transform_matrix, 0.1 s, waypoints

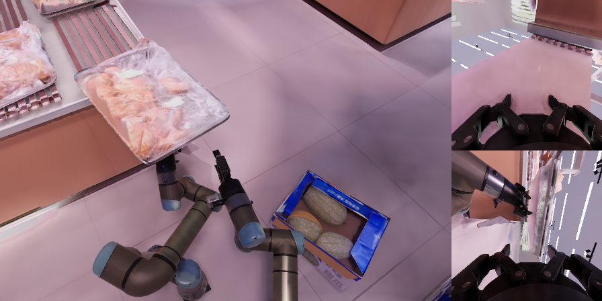R 256 454 717, 17 98 0, -5 1 100, 87. L 146 684 726, 27 66 70, -88 46 -10, 88. Camera -21 -76 1600, 30 50 -82, 85 -52 -1
right matrix: -0.983 -0.052 0.173 0.256 0.173 0.006 0.985 0.454 -0.053 0.999 0.003 0.717; gripper: 0.087
left matrix: 0.388 -0.882 0.268 0.146 0.589 0.462 0.663 0.684 -0.708 -0.099 0.699 0.726; gripper: 0.088

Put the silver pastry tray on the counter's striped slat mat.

right matrix: -0.981 -0.064 0.184 0.293 0.184 0.010 0.983 0.378 -0.065 0.998 0.002 0.685
left matrix: 0.398 -0.879 0.262 0.138 0.591 0.465 0.659 0.715 -0.701 -0.107 0.705 0.729; gripper: 0.087
